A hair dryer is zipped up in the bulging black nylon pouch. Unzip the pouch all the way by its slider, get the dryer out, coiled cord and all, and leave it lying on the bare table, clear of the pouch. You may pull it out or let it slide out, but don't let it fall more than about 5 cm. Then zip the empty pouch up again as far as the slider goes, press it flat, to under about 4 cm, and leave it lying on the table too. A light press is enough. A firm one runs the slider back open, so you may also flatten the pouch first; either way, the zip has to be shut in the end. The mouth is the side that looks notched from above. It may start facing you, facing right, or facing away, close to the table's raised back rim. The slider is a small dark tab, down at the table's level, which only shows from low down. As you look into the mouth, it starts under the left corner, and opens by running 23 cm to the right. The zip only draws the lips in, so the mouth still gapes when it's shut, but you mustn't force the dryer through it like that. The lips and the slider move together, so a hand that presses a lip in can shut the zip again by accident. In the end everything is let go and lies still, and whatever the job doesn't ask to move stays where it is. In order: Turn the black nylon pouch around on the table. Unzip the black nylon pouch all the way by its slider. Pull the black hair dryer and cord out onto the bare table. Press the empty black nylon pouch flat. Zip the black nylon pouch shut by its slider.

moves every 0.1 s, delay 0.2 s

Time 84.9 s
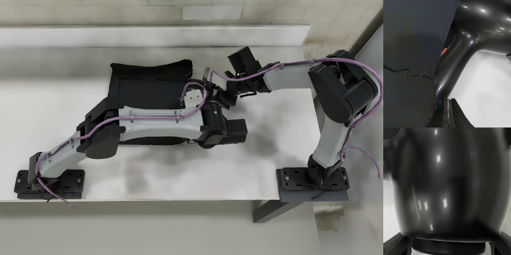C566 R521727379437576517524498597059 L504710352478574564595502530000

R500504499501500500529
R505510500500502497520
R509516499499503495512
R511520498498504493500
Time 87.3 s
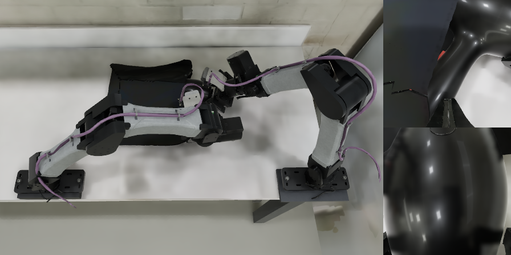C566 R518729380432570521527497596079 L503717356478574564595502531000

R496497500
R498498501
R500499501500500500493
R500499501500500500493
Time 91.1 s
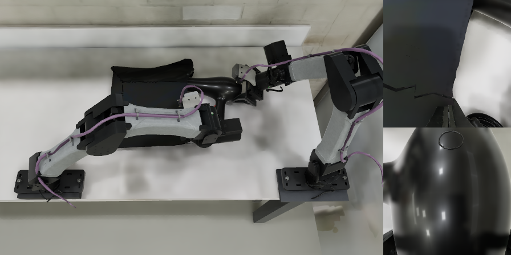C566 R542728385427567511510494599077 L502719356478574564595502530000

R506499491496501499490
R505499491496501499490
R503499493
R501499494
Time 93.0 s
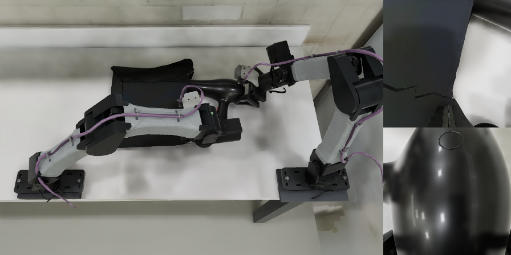C566 R546728382428569509512500599077 L502718356478574564595502530000

R537499504502493498490 L505498499
R535499503503492499490 L509497498
R534500502503492497490 L511482499
R532500501502492496490 L510472499
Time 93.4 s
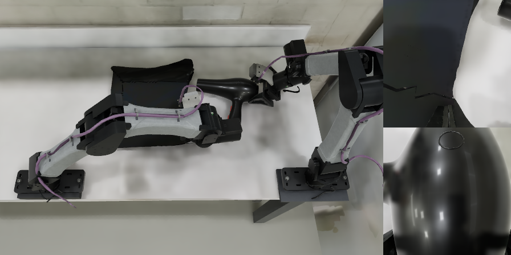C566 R559728384428569508511500599077 L503717356478574564595502530000

R523500500501492496490 L505481499
R524501500501492495490 L492487501497504506514
R528501499500493494490 L481492504496508508509
R534502499500493493490 L471496509493515507517
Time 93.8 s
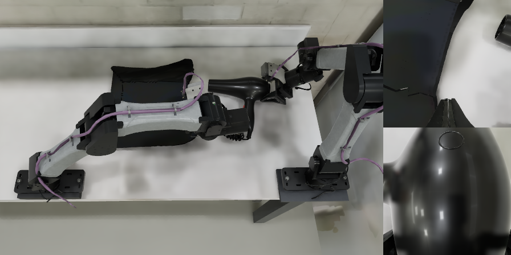C566 R567728385430571506507498600077 L506706357482574565595497530003

R538503500499493491490 L471492515491520501509
R538503498499493491490 L475492517489524497519
R538504495498492490490 L484497517489526495513
R528505492497493492490 L488504515488528495519
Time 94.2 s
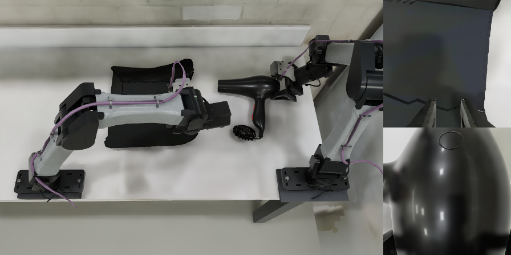C566 R577727388433574506504495600077 L490704360482577561598510517024

R517506491496494494490 L489508514488529496513
R508506490495495495490 L488507514488530496519
R506506490495496496490 L489504515488531496513
R506506490494497496490 L501502509492524495508
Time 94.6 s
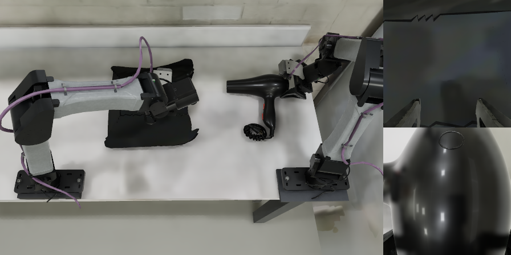C566 R583727389435576506501493600077 L477705365494585553599511494048

R506506490494497496490 L503501508493523495514
R506506490494498496490 L503503507493522495513
R505506490495499496490 L498504506492521496507
R504506491495499496490 L501501507495516495500
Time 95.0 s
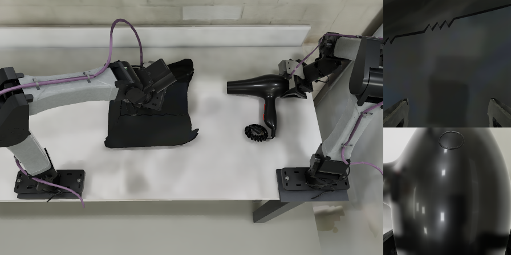C566 R583727388435576504499494600077 L471705367504589545596509473068

R504506493496499497490 L506500505496515495513
R504506494497499497490 L507501503496514495513
R503506495498500497490 L506501504496512495507
R502505495498500498490 L504500506497510495500
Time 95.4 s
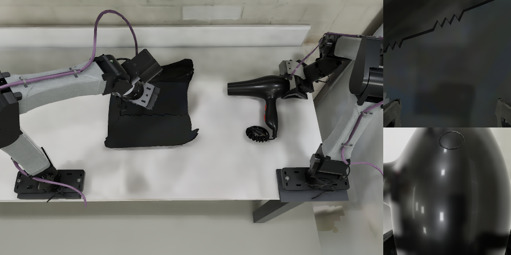C566 R583727388435576502498496600077 L467705369508592539593508463077

R502505496498500498490 L506499505498510495500
R502505495498500498490 L506500504498510495500
R502505496498500498490 L505500504498509495500
R502505496 L506500504498508495500
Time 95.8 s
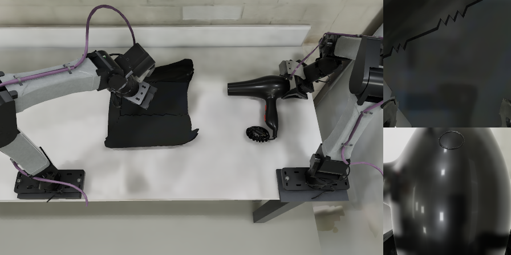C566 R584727388436576502498496600077 L464705370511593535589506455080

R502505496 L509500503498506495500
R502505496 L511500502499505495500
R502505496 L512500502499504495500
R502505496 L511500502500503496500
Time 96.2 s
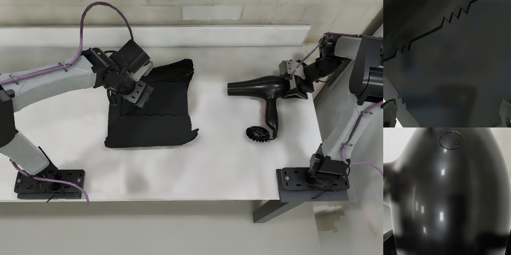C566 R584727388436576502498496600077 L463705371513594532587505451080

R502504496 L511500503500502496500
R502505496 L510500503500501496500
R502505496 L509500503500501496500
R502505496 L506500503
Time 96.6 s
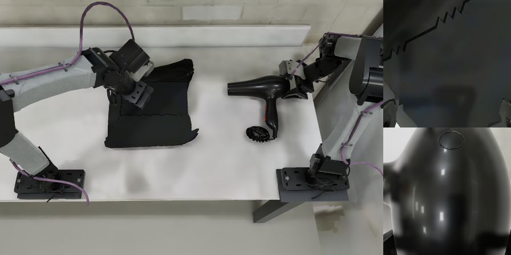C566 R584727388436576502498496600077 L464705370516594531586503449080

R502504496 L504501503
R502504496 L502502502
R502504496 L500502501
R502504496 L500502501
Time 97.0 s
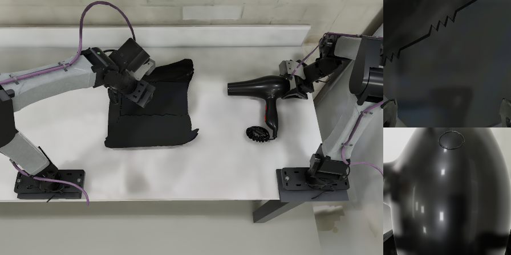C566 R584727388436576502498496600077 L466705371519593532586500448080

R502505496 L499502500
R502504496
R502504496
R502504496
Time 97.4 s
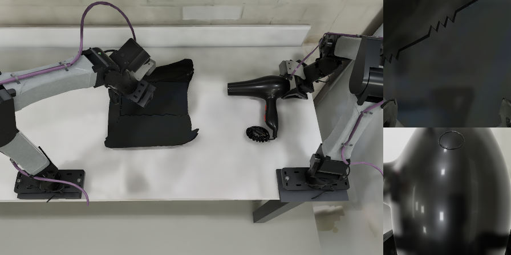C566 R584727388436576502498496600077 L466705371518593531586500449080

R502504496498500498514 L499515500
R502504496498500498513 L499530500
R500502498499500499510 L498544499
R495491513506501504500 L498550499
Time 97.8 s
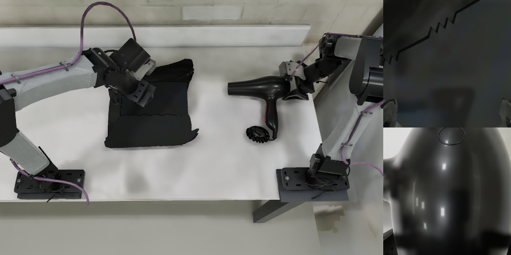C566 R586730383441580496497503600088 L466708371519593532586500449080

R495476519509501506500 L501546501
R496464520509501506500 L502543502
R497450519509501506500 L503533503503500498500
R498440516509501506500 L504524504503500498500
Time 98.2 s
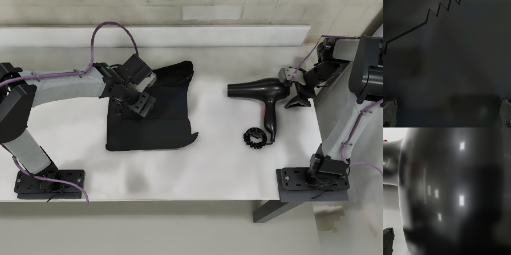C566 R586730382442581494497506600088 L464724370516594530586501449080

R498435512508501506500 L504518504503500498500
R496448509507501506500 L503511503503500498500
R484454508505500507500 L500505499
R472456508505499507500 L499498496
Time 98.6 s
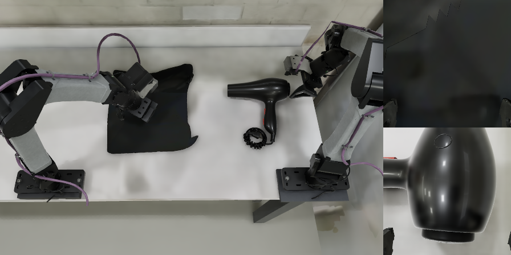C566 R588718386442582497498502600088 L465730371518593531586501449080

R473461511506499507500 L498497496
R463468514507499508490 L498489491500499501500
R456476515506501509490 L498480486
R448481516506501509494 L498471481
